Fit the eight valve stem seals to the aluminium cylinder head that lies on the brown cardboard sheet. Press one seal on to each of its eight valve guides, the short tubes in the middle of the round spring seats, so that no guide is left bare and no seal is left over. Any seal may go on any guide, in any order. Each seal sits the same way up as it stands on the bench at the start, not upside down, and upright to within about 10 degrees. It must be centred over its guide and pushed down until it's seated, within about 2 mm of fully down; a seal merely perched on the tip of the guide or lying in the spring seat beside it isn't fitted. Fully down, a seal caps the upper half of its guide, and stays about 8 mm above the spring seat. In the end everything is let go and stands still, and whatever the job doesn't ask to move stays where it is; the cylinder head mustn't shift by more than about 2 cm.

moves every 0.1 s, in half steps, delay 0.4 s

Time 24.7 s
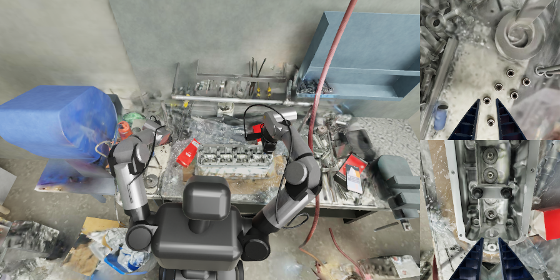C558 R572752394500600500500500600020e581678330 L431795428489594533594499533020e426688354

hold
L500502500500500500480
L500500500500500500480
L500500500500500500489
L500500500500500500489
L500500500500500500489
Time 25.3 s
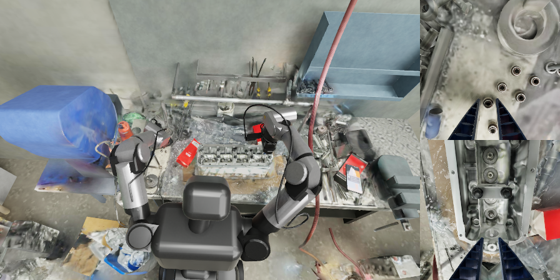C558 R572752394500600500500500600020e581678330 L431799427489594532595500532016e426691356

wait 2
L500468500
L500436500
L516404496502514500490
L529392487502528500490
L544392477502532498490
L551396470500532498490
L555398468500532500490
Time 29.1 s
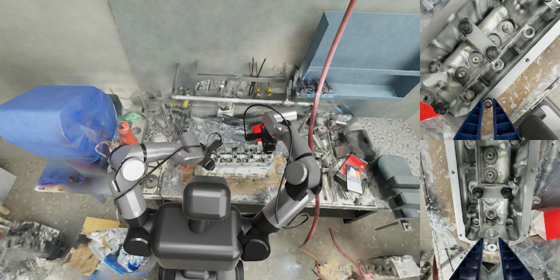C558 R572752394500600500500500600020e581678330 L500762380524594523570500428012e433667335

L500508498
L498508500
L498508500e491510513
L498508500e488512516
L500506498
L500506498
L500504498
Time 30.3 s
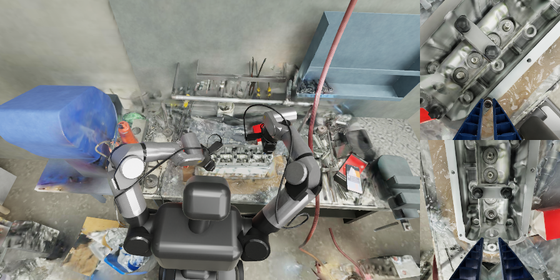C558 R572752394500600500500500600020e581678330 L501765380524594524570500428012e432669337

L500500500500500500509
L500500500500500500505
L500498500
L500490500e487508508
L500482500e483508508
L502452502500492498500
L500424502500486500500
L485400512502478498500
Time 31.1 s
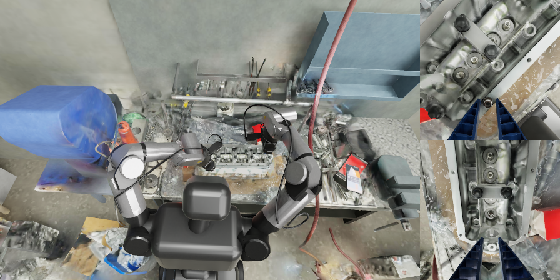C558 R572752394500600500500500600020e581678330 L500764380524594523570500428020e432669337

L466394518504470498500
L450406524504468500500
L442420525502468500500
L466456516500480500500
L493484507e490502501
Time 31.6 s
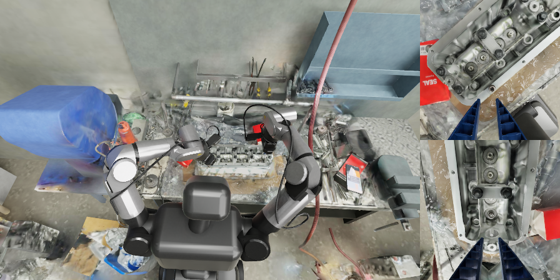C558 R572752394500600500500500600020e581678330 L497748380521594526578500438020e428667334

Le493504507
hold
hold
hold
L493510513500494498500e496504504
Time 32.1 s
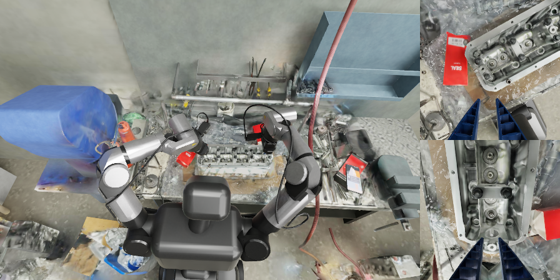C558 R572752394500600500500500600020e581678330 L489735384515594529588500452020e424665330

L477540543493480495500e498512520
L447584579487460493500e505524540
L413624603483444494500e506536556
L378650609484436498500e505546562
L347660602488432503500e503554564
L329656584493436509500e503556558
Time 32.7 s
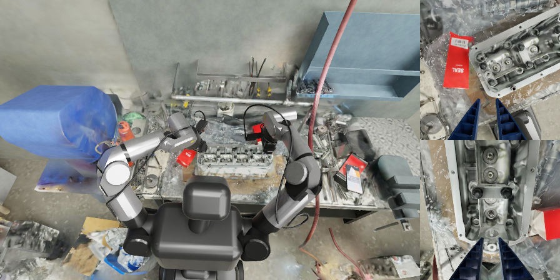C558 R572752394500600500500500600020e581678330 L486740391516594529592496462020e424667333

L330636560495446513500e502552548
L357602535497460512500e498544536
L409562517499476508500e499528522
L464526504500490502500e501512508
L494506501
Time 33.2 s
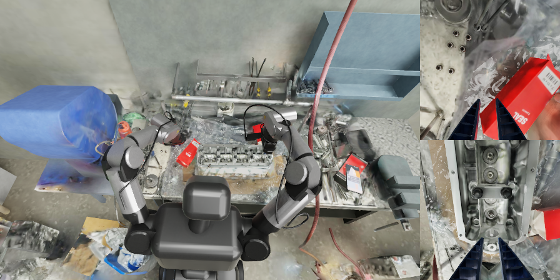C558 R572752394500600500500500600020e581678330 L451777416500597525598495518020e425678347

hold
hold
hold
hold
hold
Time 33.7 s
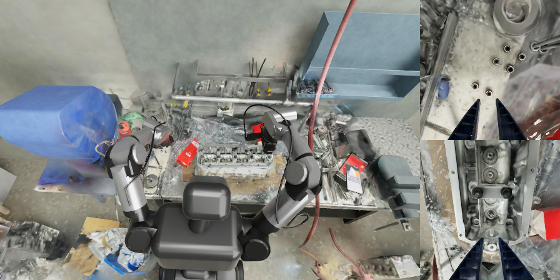C558 R572752394500600500500500600020e580678330 L435788420492597525594499533020e425684351

R484498504e494498503
R439494509502500502500e481494510
R381490512505500506500e464488516
R331488503507498509500e448482520
R305492486505496509500e438482521
R294496461501494510500e430484522
R304502440497494510500e430488520
R333506429495494507500e437492515
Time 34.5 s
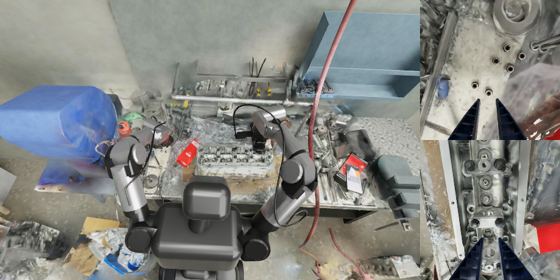C558 R555751396497600503502497600020e575677332 L435788420492597524594500533020e425684351

R374508434493496505500e449494512
R424506454494496505500e471498507
R472504481e490500503
R493502495
hold
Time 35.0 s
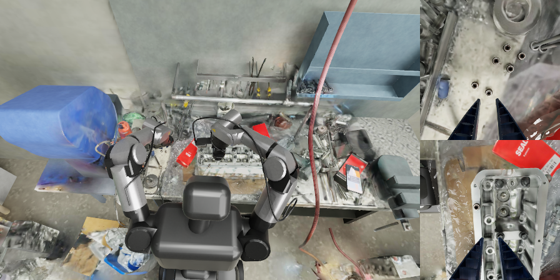C558 R507750384489599502501498600020e560673336 L435788420492597524594500533020e425684351

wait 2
R500530502e503510510
R500580502e509530527
R502592496e512536531
R501550490e506520517
R500512496
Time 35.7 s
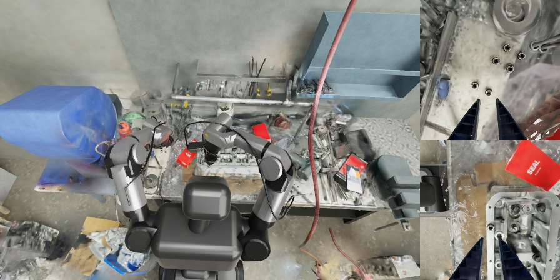C558 R501752380487599501500499600020e557673338 L435788420492597524594500533020e425684351

hold
hold
hold
R500498500500500500480
R500500500500500500480
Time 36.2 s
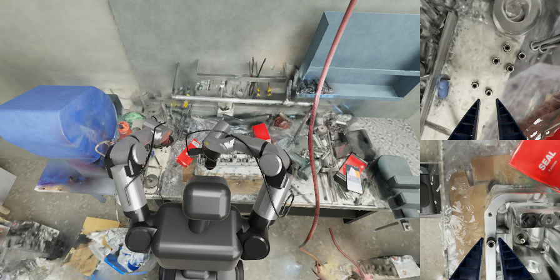C558 R501765380488599500500500600020e559678342 L435788420492597524594500533020e425684351

R500500500500500500489
R500500500500500500489
R500500500500500500489
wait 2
R500450500
R500400500
R495424507
R496476504
hold
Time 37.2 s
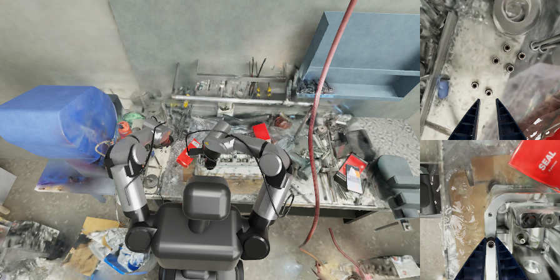C558 R501763379488599499500501600011e559677341 L435788420492597524594500533020e425684351

hold
R509500505e502500500
R532498518e514500496
R567494539502502498490e527500493
R599492551e541502487
R623494554e549504484
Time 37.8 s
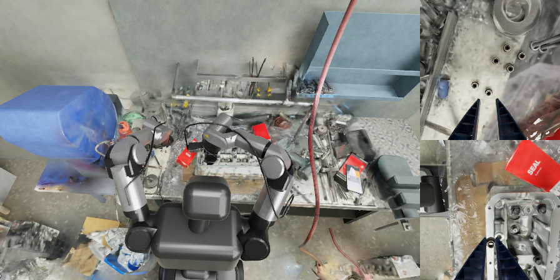C558 R501752380487599500500500600011e559675339 L435788420492597524594500533020e425684351

R640496548e554506480
R647498537e556508477
R646502525e556510475
R636504512e550510476
R619506502e542510477
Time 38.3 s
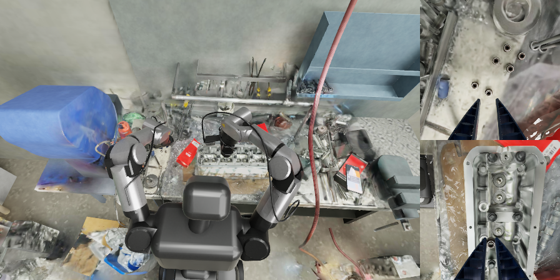C558 R523751390488599501498499600011e567676336 L435788420492597524594499533020e425684351

R590506498498502502490e532508482
R554504496e519506490
R522502497e507502495
R506500499
hold
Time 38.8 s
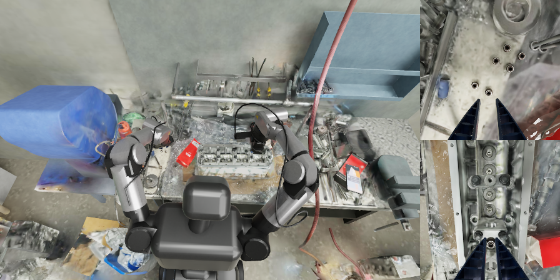C558 R557752395488599501499499600011e579678331 L435788420492597524594500533020e425684351

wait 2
R502528502e507510505
R502590504e522532514
R500636496e533552520
R497616488e528546517
R495554491e513522509
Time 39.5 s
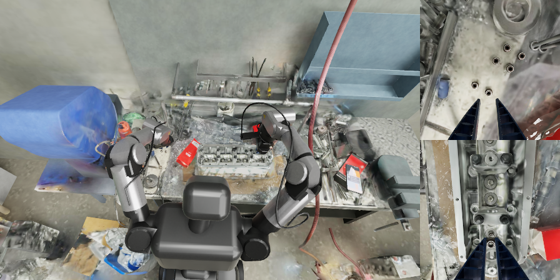C558 R562753395488599501500499600011e582680331 L435788420492597524594499533020e425684351

R496512496
hold
hold
hold
hold
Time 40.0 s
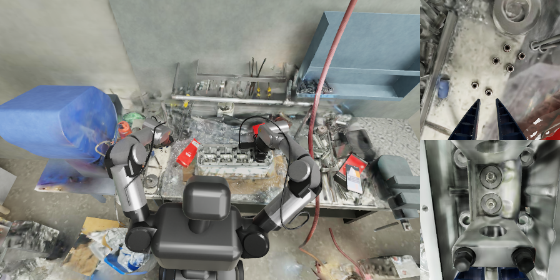C558 R562775394488599500500500600011e586687334 L435788420492597524594499533020e425684351

R500502500
R500506500
R500508500
R500510498
R500510498
R502512498
R502512500
R502510498
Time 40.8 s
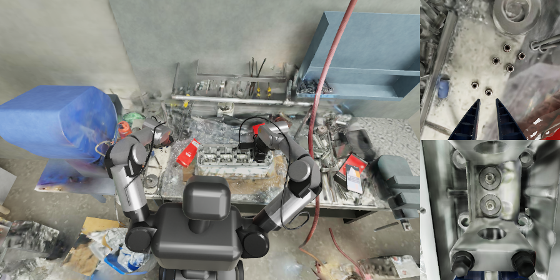C558 R562775394487599500500499600011e586687334 L435788420492597524594499533020e425684351

R502506498
R502504498
R502504498
R502504498
R502504498
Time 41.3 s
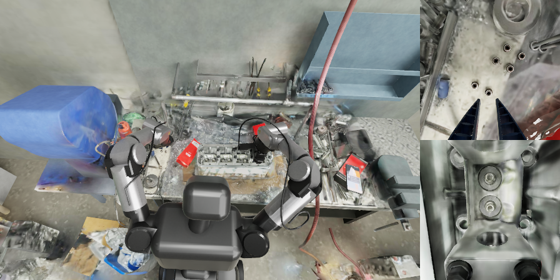C558 R562777394487599501500499600011e587688334 L435788420492597524594499533020e425684351

R502504498
R502504500
hold
R500500500
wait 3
R500500500500500500514
R500500500500500500510
R500500500500500500506
R500498500500500500505
R500490500500500500505
R500484500500500500505
R504450500
R506416499
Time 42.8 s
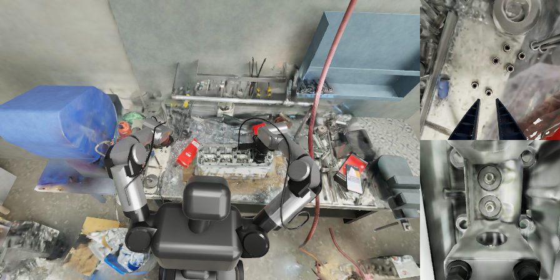C558 R562777394487599501500499600015e586688334 L435788420492597524594499533020e425684351

R519394506
R531390506
R545404507
R551418506e485478492
R531454505e487482495
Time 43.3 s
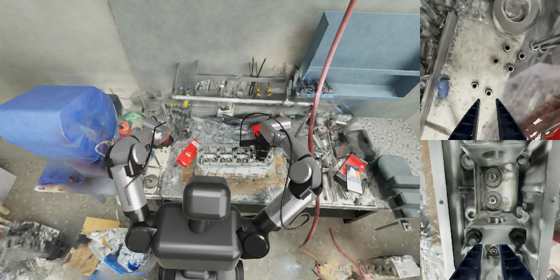C558 R563766393488599499500501600020e586685332 L435788420492597524594499533020e425684351

R512484503
R500498500
hold
hold
L500522502e503512510
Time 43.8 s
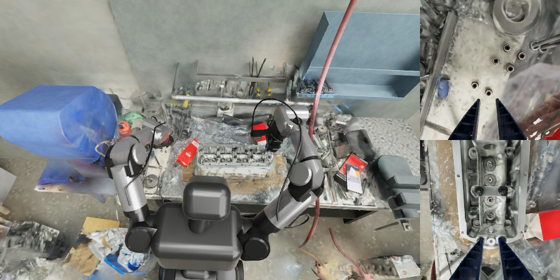C558 R573747394488599500500499600020e584681329 L435788420492597524594499533020e425684351

L500564500e507532523
L498578496e505538528
L497546492e502524516
L500512498
hold
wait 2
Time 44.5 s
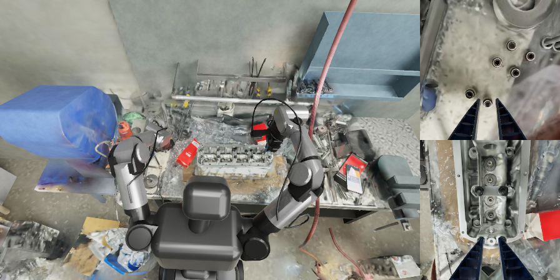C558 R573747394488599500500500600020e584681329 L435798420492597525594499533020e426688354

L500500500500500502480
L500500500500500500480
L498500500500500500489
L498500500500500500489
L500500500500500500489
hold
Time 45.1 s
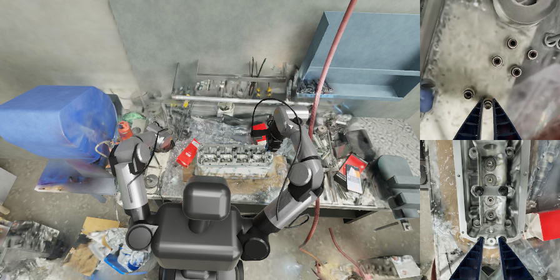C558 R573747394488599500500500600020e584681329 L436799420492597524594500533012e426689355

hold
L500468500
L500436500
L518406496502514500490
L531392488500528500490
L544390479500532498490
L552396476502532498490
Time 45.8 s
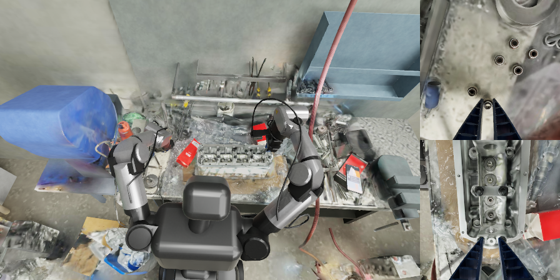C558 R573747394488599500500500600020e584681329 L435795419491597524594501533012e425687353

L557398471502534498490e475470461
L557398469502532498490e478476464
L555398471502532498490
L555398471502534500490
L533438486502518498490
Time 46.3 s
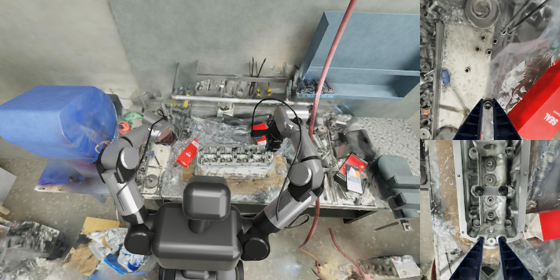C558 R573747394488599500500500600020e584681329 L444769414497597525600501508012e421676343

L512478499
hold
hold
hold
L531502486500512500490e508498499
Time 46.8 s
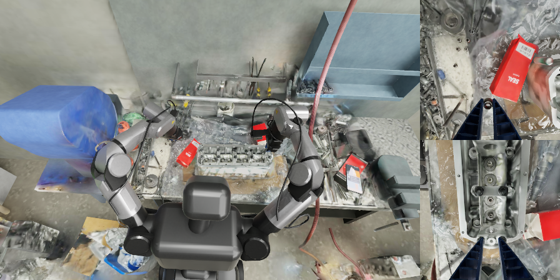C558 R573747394488599500500500600020e584681329 L455749408504597525599500485012e419671337

L605506454500544500490e526492499
L680512405500578500490e548486498
L704516366502594500490e558482493
L671520355500586500490e553484492
L604516391498556502490e538490494
L539508453500522502490e516496496
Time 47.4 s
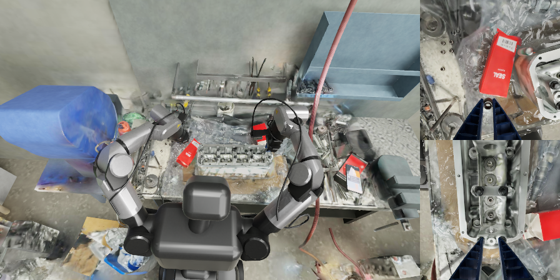C558 R573747394488599500500500600020e584681329 L469750402510597524593500464012e422671337

L507502491
hold
hold
hold
L502520504e500512516
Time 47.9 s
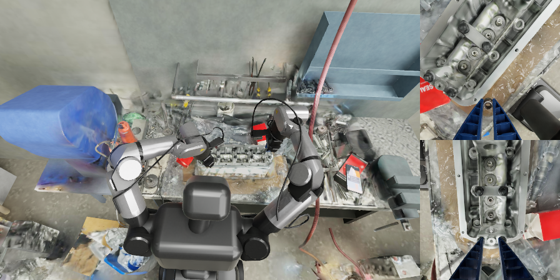C558 R573747394488599500500500600020e584681329 L499753378520597516564500423012e432669337

L512558513e499534544
L513568509e500542552
L508538497e501524528
L506510495
hold
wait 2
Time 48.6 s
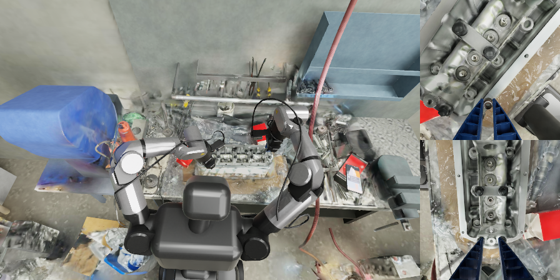C558 R573747394488599500500500600020e584681329 L500762380519597517564501423012e431673343

L500504500
L500508500
L500510498
L500506500
L498506500
L498506500e491512511
L498506500e489514513
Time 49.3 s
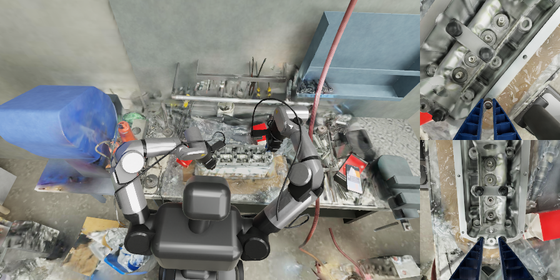C558 R573747394488599500500500600020e584681329 L501763380520597516563500423012e432674344

L500504500
L500504500
L498504500
L500500500
hold
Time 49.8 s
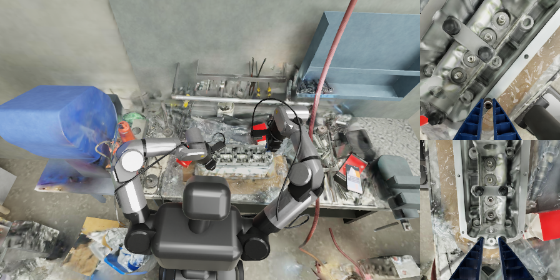C558 R573747394488599500500500600020e584681329 L501765380520597516563500423012e431676345

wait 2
L500500500500500500514
L500500500500500500509
L500500500500500500505
L500498500
L500490500
L500482500
L500450502500492500500e491496495
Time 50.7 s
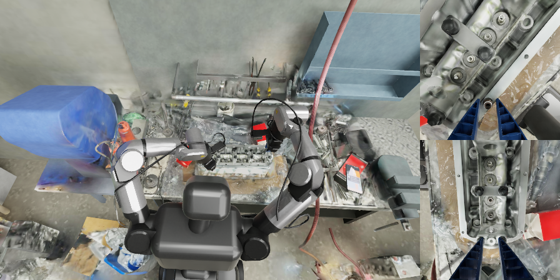C558 R573747394488599500500500600020e584681329 L501765380520597516563500423021e431676345

L500422502502486500500e492488487
L487402510502478498500
L466396516502470498500
L451404526502468498500
L443418527502468498500
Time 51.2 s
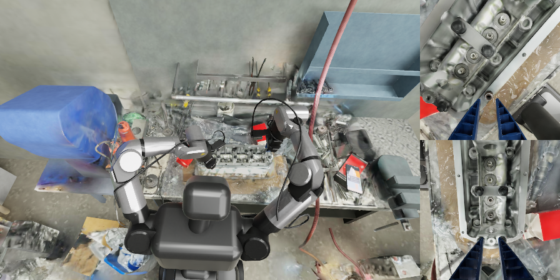C558 R573747394488599500500500600020e584681329 L500758379518597517566501425020e430675344

L464456516502480498500
L491486505
hold
hold
hold
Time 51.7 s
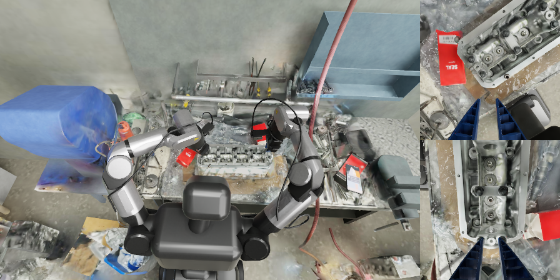C558 R573747394488599500500500600020e584681329 L490736384514597521583500444020e425671338

L499506508500498500500e502500502
L495526529500490496500e503506508
L487556558497482492500e504514518
L469586584497474492500e505522528
L449606602499466494500e504528534
L424620611501462494500e502532536
L398626614506462497500e500534534
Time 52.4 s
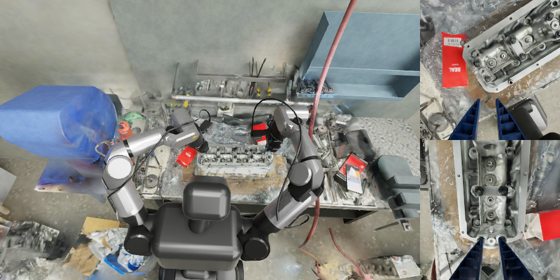C558 R573747394488599500500500600020e584681329 L489739388516596522586498449020e425671339

L377624607508464501500e500536534
L366614592511466505500e499536530
L362598576513470509500e497532527
L374576557511476509500e496528521
L398554540509484509500e498522514
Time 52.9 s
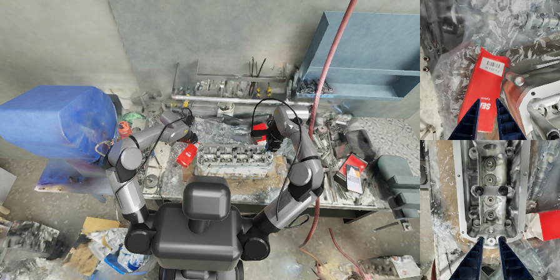C558 R573747394488599500500500600020e584681329 L472767416514594530597493477020e425678347

L436532521507490505500e499512508
L475512507e500504502
L496502500
hold
hold
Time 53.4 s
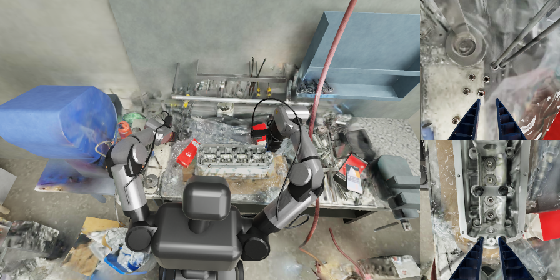C558 R573747394488599500500500600020e584681329 L443787432502591541600499498020e425685352

hold
R492498501e498498500
R472496503500500498500e489496507
R443496509500500496500e478494515
R415496510499500494500e466492520
R392498506499498492500e459490525
R377502498499498492500e451490526
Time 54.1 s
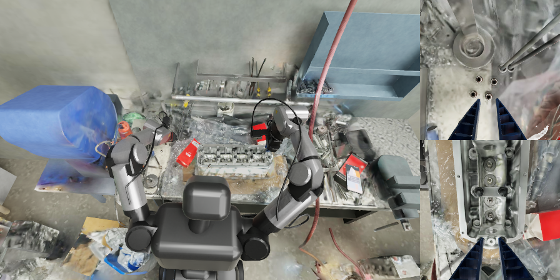C558 R572747394488599500500500600020e583680330 L441788433501591542600500499020e425686352

R364506490499498492500e447492526
R361510478501496492500e443494527
R357514466501494494500e442496525
R366516457499496494500e442500525
R378516452e444502523
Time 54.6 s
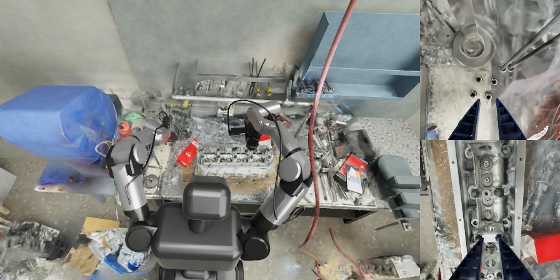C558 R546746395494600500502500600020e573678335 L441788433501591542600500499020e425686352

R394518450e452502518
R414516454500496498500e459504513
R437512463e469504512
R463508476e483504506
R487504489e494502503
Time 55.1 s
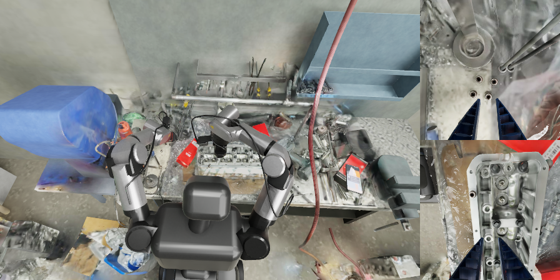C558 R512749386499600500502500600020e559677341 L441788433501591542600500499020e425686352

R498502498
hold
hold
hold
R500530502e506516513
